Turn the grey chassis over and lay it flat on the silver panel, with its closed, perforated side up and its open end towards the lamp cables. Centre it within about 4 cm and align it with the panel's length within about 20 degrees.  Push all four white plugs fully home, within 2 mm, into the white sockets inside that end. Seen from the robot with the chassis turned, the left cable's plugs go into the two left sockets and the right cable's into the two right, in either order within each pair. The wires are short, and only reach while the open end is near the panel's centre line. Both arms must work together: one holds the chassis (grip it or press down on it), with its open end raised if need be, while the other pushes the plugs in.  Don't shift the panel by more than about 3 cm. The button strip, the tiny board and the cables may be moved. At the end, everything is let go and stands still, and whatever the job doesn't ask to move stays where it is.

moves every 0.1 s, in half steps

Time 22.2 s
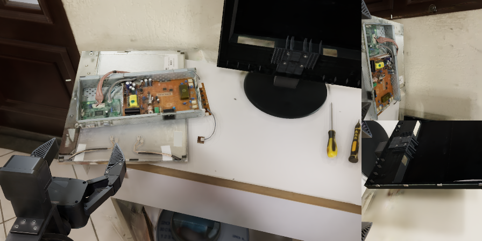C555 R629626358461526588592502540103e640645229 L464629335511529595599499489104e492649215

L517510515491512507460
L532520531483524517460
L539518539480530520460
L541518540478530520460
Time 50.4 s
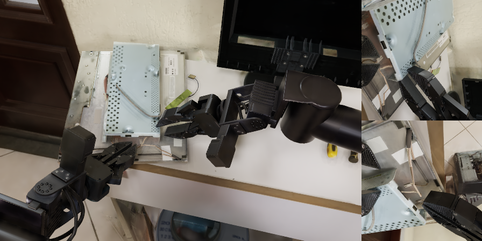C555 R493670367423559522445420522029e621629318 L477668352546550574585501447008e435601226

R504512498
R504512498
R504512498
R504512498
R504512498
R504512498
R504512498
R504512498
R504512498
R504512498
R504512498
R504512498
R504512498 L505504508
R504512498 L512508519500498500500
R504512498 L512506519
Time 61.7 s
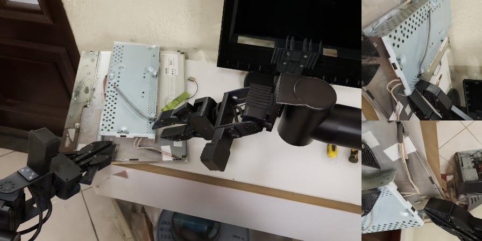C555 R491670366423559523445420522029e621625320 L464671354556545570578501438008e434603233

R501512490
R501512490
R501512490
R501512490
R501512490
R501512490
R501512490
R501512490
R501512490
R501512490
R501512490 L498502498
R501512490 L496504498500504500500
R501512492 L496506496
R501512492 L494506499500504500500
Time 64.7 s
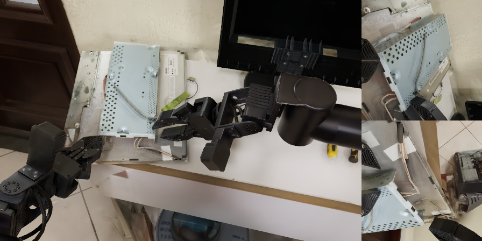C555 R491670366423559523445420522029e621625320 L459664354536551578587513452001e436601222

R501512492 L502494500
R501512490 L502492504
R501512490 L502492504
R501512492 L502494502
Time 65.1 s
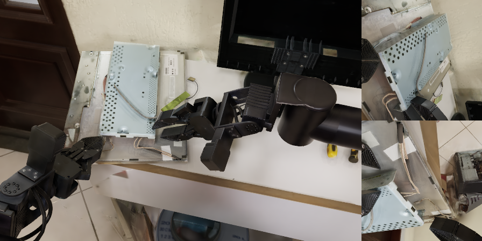C555 R491670366423559523445420522029e621625320 L459664354536551578587513452001e436601222

R501512492 L502496502
R501512490
R501512490
R501512492
R501512492
R501512490
R501512490
R501512492 L499500508498504500500
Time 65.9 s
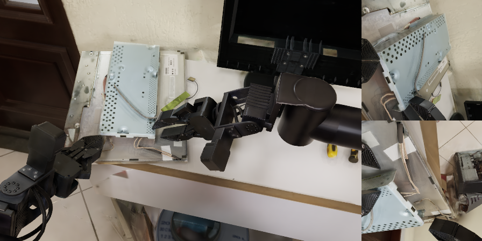C555 R491670366423559523445420522029e621625320 L459663354536551578587513452001e436601222

R501512492 L499500512498506500500
R501512490 L499498514
R501512490 L499500508498504500500
R501512492 L499500508
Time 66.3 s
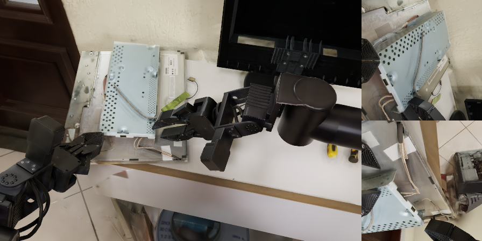C555 R491670366423559523445420522029e621625320 L459663356538551577585513449001e434599226

R501512492 L499500510
R501512490 L501500510514502501500
R501512490 L501500512528504500500
R501512492 L499504506516502499500
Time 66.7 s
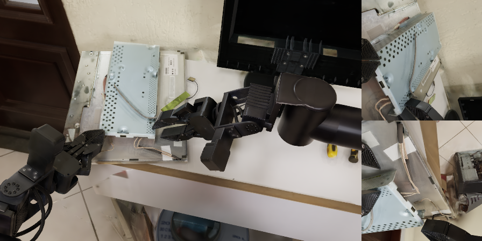C555 R491670366423559523445420522029e621625320 L459663358540543581584519449001e434600227

R501512492 L498500504
R501512490 L500496502
R501512490
R501512492
R501512492
R501512490
R501512490
R501512492
R501512492
R501512490
R501512490
R501512492
R501512492 L500498500500500500514
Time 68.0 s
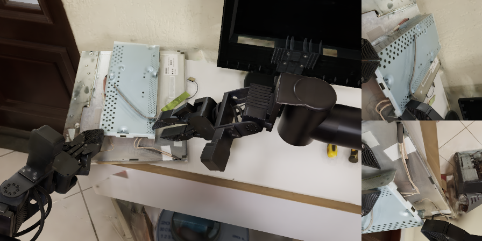C555 R491670366423559523445420522029e621625320 L459663358540542581584519449001e434600227

R501512490 L500498498500500500509
R501512490 L495496488500500500506
R501512492 L490494475
R501512492 L492496479496484496500
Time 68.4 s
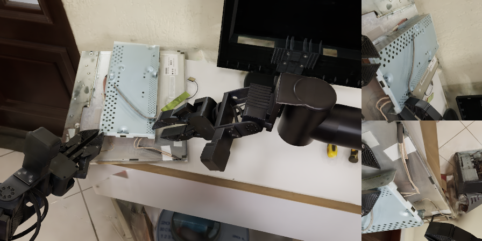C555 R491670366423559523445420522029e621625320 L458661356538542582585519451008e435601224

R501512490 L495502488493470491500
R501512490 L505506488489468491500
R501512492 L505506490489468491500
R501512492 L511506491491470491500
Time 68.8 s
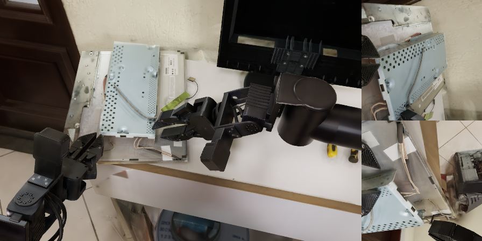C555 R491670366423559523445420522029e621625320 L458662354521546586595511471008e438603218

R501512490 L513510491491470491500
R501512490 L517514493491470491500
R501512492 L519514494493472491500
R501512492 L514510497495482494500
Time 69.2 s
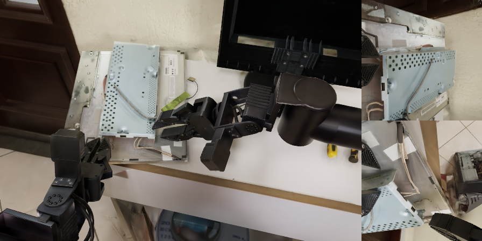C555 R491670366423559523445420522029e621625320 L460665353506551586600504491008e439606217

R501512490 L510510499496490496500
R501512490 L506510499496490498500e506516504
R501512492 L510510497496490498500e506516504
R501512492 L510506499498490498500
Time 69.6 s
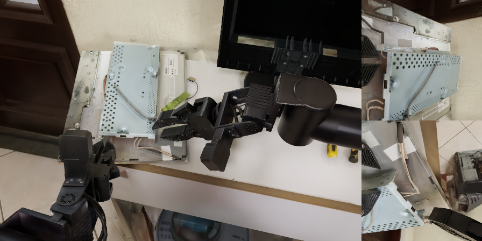C555 R491670366423559523445420522029e621625320 L461667353500553585600502499008e440608218

R501512490 L508508499496490498500
R501512492 L508510499496490496500
R501512492 L506506501498494498500
R501512490 L504502500
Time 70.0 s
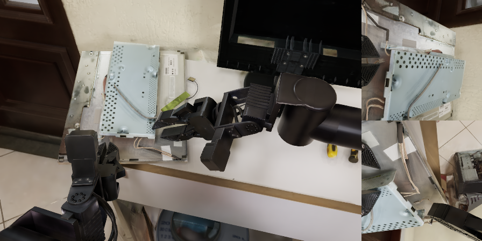C555 R491670366423559523445420522029e621625320 L462669352496554584600500505008e440610220

R501512490
R501512492
R501512492
R501512490
R501512492
R503512492
R501512490
R501512492
R501512492
R501512492
R501512492
R503512492
R501512492 L499504512
R501512492 L500506524
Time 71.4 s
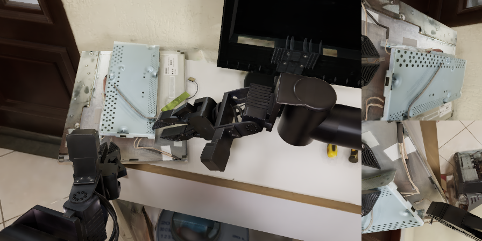C555 R491670366423559523445420522029e621625320 L463669353496555584600500505008e440610221

R503512490 L496506524
R501512492 L496504520
R501512492 L497508512
R501512492 L497508508
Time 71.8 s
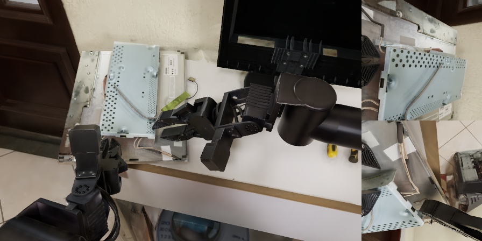C555 R491670366423559523445420522029e621625320 L463671356496555584600500505008e439611225

R501512492 L498510504
R501512492 L498510504
R501512492 L498506502
R501512492 L498504500
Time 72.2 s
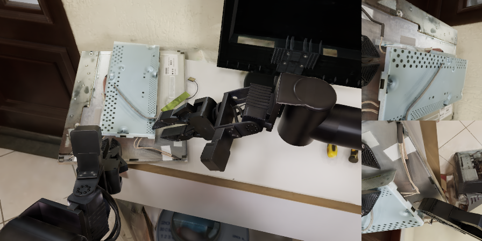C555 R491670366423559523445420522029e621625320 L463672357496554584600500505008e439612225

R501512492 L498504500500500500492
R501512492 L498504500500500500492
R501512492 L498504498
R501512492 L498504498
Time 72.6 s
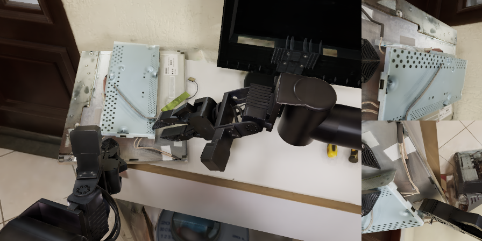C555 R491670366423559523445420522029e621625320 L463672357496554584600500505000e439612225

R501512492 L498504498
R501512492
R501512492 L499494494
R501512492 L499486490
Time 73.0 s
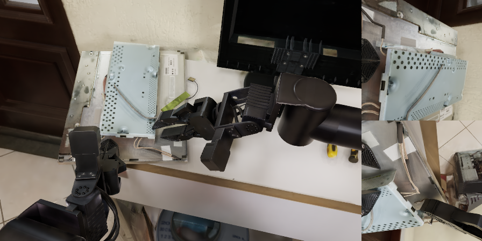C555 R491670366423559523445420522029e621625320 L462672356496554584600500505000e439611224

R501512492 L503476488499512508500
R501512492 L505468490498526518500
R501512492 L503464490498530522500
R501512492 L503462488498530520500
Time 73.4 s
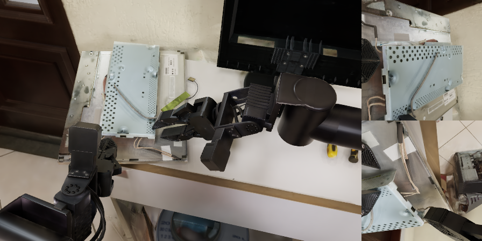C555 R491670366423559523445420522029e621625320 L463666354504556583599511487000e437605222

R501512492 L503474492501516512500
R501512492 L500488498
R501512492 L504496500
R501512492 L502494502
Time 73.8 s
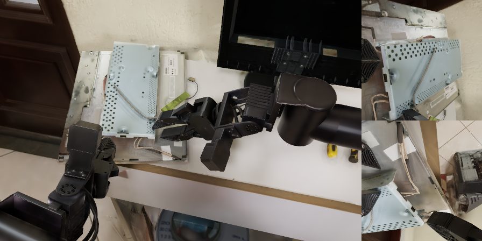C555 R491670366423559523445420522029e621625320 L463665353506556583597515483000e437603221

R501512492 L504494502
R501512492 L502496502
R501512492 L502496502
R501512492
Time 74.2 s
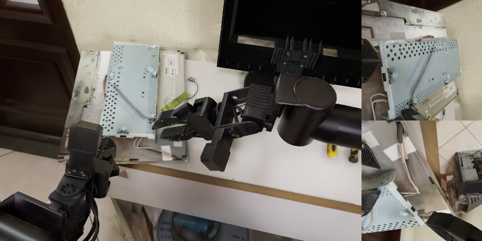C555 R491670366423559523445420522029e621625320 L463664353506555583597515483000e437603221

R501512492
R501512492
R501512492
R501512492
R501512492
R503512492 L499498508
R503512492 L499498514498502500500
R501512492 L499498516
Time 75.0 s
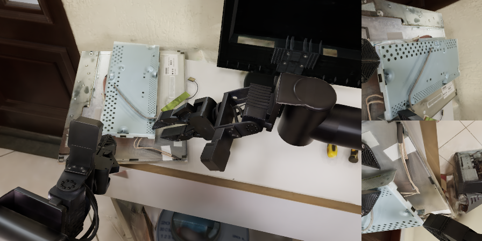C555 R491670366423559523445420522029e621625320 L463664355506556583597515483000e436602223

R501512492 L499500510
R503512492 L499500508
R501512492 L501500510
R501512492 L501500512
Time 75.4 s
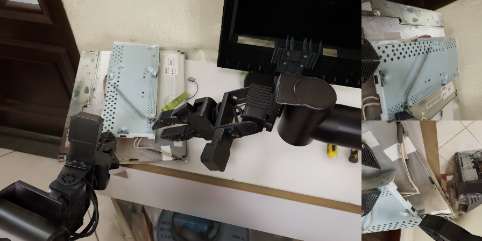C555 R491670366423559523445420522030e621625320 L463664357506556582597515482000e435601226

R503512492 L501500512
R503512492 L499498508
R501512492
R501512492
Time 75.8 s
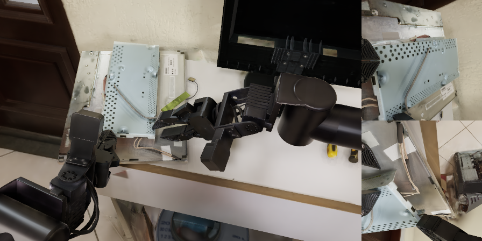C555 R491670366423559523445420522030e621625320 L463664358506556582597515482000e434601227

R501512492
R501512492
R503512492
R503512492
R501512492
R501512492
R503512492
R503512492
R501512492
R501512492
R503512492
R503512492 L500500500500500500514
R501512492 L500500498500500500509
R501512492 L499494488500500500507
R503512492 L498492476
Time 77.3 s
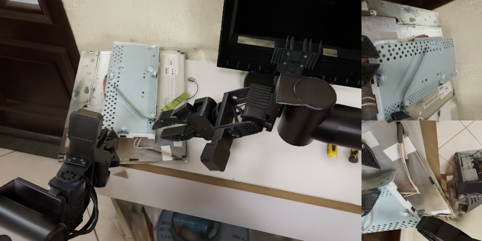C555 R491670366423559523445420522030e621625320 L463663358507556583597515482008e435601226

R501512486 L499496464509494493521
R502512480 L502502456517488487521
R502512476 L510516435519486484516
R500512476e504498502 L518518425522486482506
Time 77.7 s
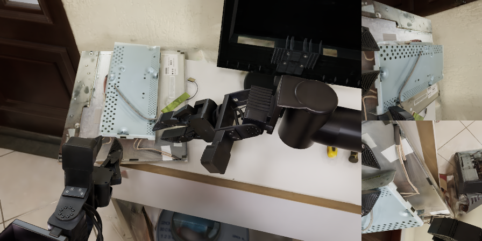C555 R491670364423559524445420522029e622626320 L465659349505541591599509490028e444608210

R500512476e504496502 L521524417518486481500
R500512476 L523526420515486485500
R500512476 L520522431511488489500
R499502486496500498500 L512522459503494492500e543508462
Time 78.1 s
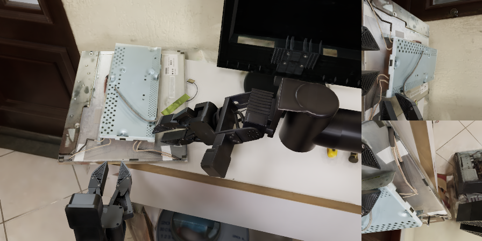C555 R491670363423560524445420522029e622625320 L469661336502530595600501498029e457612195

R498492496 L501514484e521506486
R498478502498502498500 L496508496
R497464508500504498500 L498506498
R507446511 L498506498
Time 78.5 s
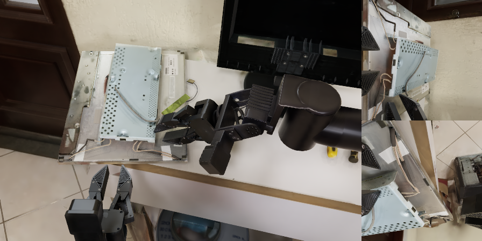C555 R492668362426563524442422525029e623624321 L469662335501530595600500499029e459612194

R515434509 L498506498
R533434509 L498504498
R540434505
R534444505
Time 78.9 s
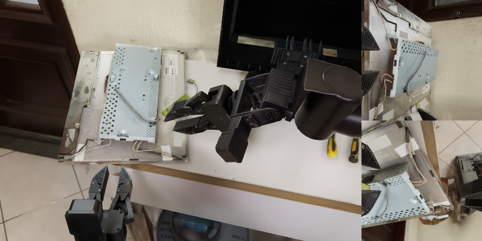C555 R500658363426563524443422525029e630622322 L469663335501530595600500499029e459612194

R526452502
R524460500
R522462502
R516466501
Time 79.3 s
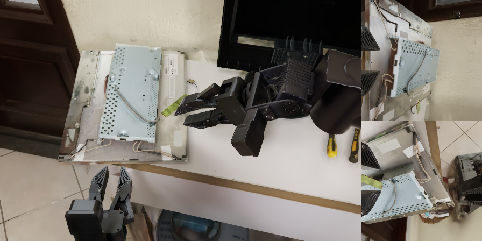C555 R505652363426562524443422525029e635620322 L469663335501530595600500499029e459612194

R512470501
R510476503
R506478502
R504478500
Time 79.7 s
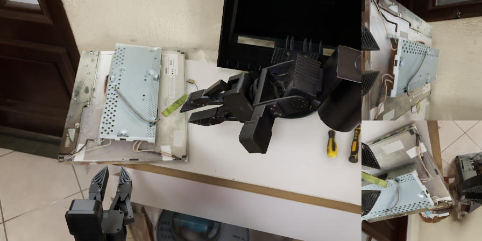C555 R508650363426562524443422525029e638619321 L469663335501530595600500499029e459612194

R504478500
R506478502
R506478502
R500482502
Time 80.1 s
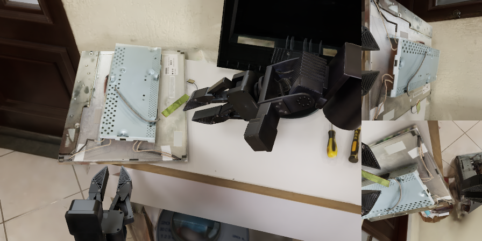C555 R509648363426562524443422525029e639618321 L469663335501530595600500499029e459612194

R496486502
R496486500
R496486500
R496488502
R498492502
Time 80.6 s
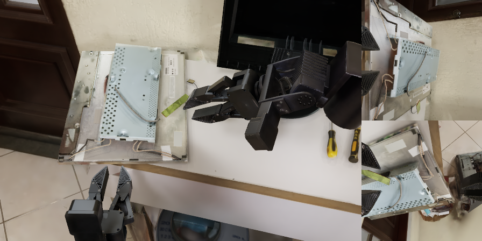C555 R509647363425562524443422525029e639618321 L469663335501530595600500499029e459612194

R498494500
R498496500
hold
hold
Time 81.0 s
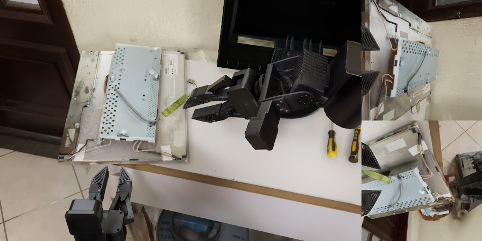C555 R509647363425562524443421525029e639618321 L469663335501530595600500499029e459612194

hold
hold
hold
hold
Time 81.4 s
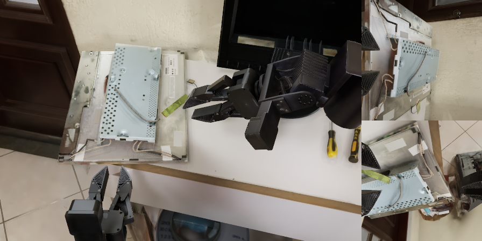C555 R509647363425562524443421525029e639618321 L469663335501530595600500499029e459612194

hold
hold
hold
hold
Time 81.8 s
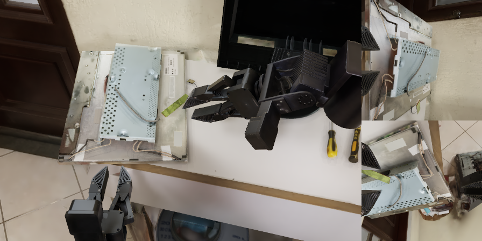C555 R509647363425561524443421525029e639618321 L469663335501530595600500499029e459612194

hold
hold
hold
hold
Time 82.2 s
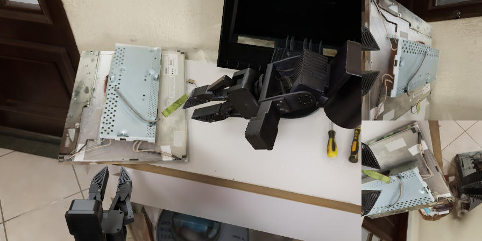C555 R509647363425561524443421525029e639618321 L469663335501530595600500499029e459612194

done
